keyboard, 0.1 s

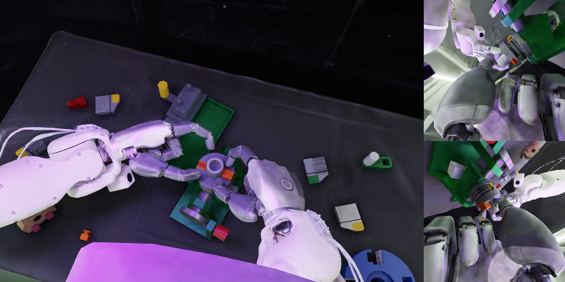R 23 625 204, -62 70 36, -51 -1 -86, 29, tips -45 -74 199, -41 -109 199, -21 -75 99, -2 -79 92, 15 -87 82. L -20 610 224, 87 27 -41, 42 0 91, 46, tips -51 70 199, -49 126 200, -20 75 102, 0 77 96, 19 83 84. Camera 796, 0 92 40, 100 0 0

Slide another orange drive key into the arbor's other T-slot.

R> d1 s1 z2 L> z2
